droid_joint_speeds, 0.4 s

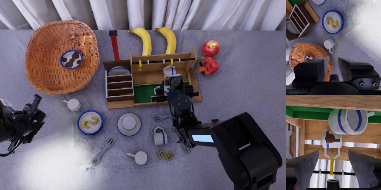R joints 19 129 53 56 19 1, 513 -132 87, 94 -1 -33, -1 100 -6, 57. L joints 14 92 67 -43 18 -41, 364 291 195, 42 -20 -88, -69 56 -46, 23. Camera 156 18 804, 40 -5 -92, -9 -100 1

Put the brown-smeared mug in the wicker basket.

[0.00, 0.00, 0.00, 0.01, 0.00, 0.00, 0.33, 0.03, -0.09, -0.05, -0.06, 0.03, 0.01, 0.73]
